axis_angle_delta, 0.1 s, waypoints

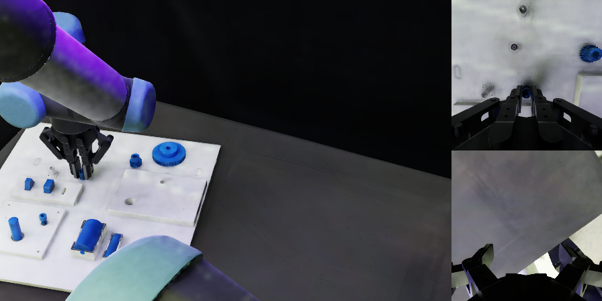R 328 -248 311, -1 1 -100, -67 -75 0, 85. L 502 426 31, 0 0 -100, 16 -99 0, 12. Camera -317 -148 911, 71 26 -66, 34 -94 0

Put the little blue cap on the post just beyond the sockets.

right position: 0.0 0.0 0.0
left position: -0.1 0.6 2.1; rotation: 0.66 0.03 -0.75 0.5; gripper: 0.0
